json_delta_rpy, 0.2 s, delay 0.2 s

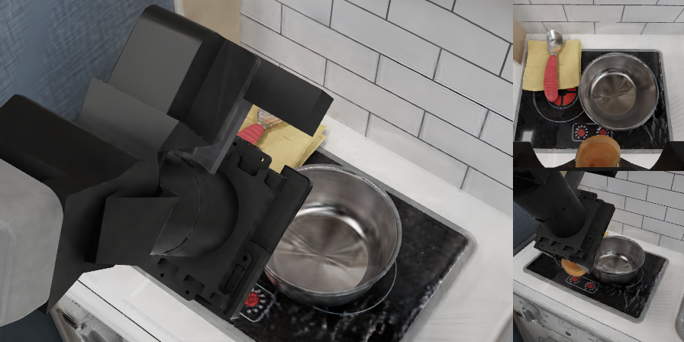R 305 17 83, 56 0 -83, 1 -100 1, 43. Camera 102 -170 596, 46 34 -82, 60 -80 0

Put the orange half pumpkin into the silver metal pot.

{"arm": {"position": {"x": 28.6, "y": -9.2, "z": -1.4}, "rotation": {"roll": 0.0, "pitch": 0.3, "yaw": -0.1}, "grip": 0.51}}
